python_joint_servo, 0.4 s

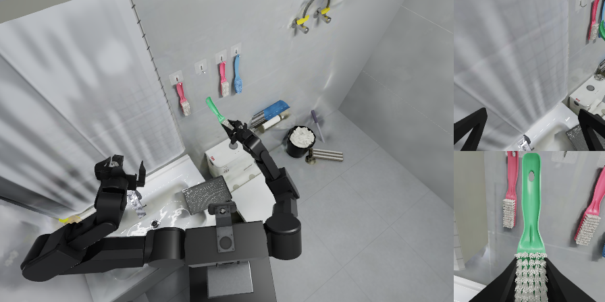R joints -41 17 23 -106 -35 6 44, 533 -49 477, 77 64 0, 63 -76 14, 29. L joints -9 -103 72 141 93 45 -81, 265 308 680, 93 0 -36, -11 -96 -28, 99. Camera -119 -8 1383, 49 -3 -87, -10 -100 -2
right.servo_j([-0.718, 0.300, 0.404, -1.857, -0.620, 0.104, 0.772])
right.gripper.move(0.029)
left.servo_j([-0.153, -1.791, 1.256, 2.455, 1.631, 0.788, -1.415])
left.gripper.move(0.099)

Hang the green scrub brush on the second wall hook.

right.servo_j([-0.830, 0.191, 0.388, -1.743, -0.535, -0.060, 0.646])
right.gripper.move(0.016)
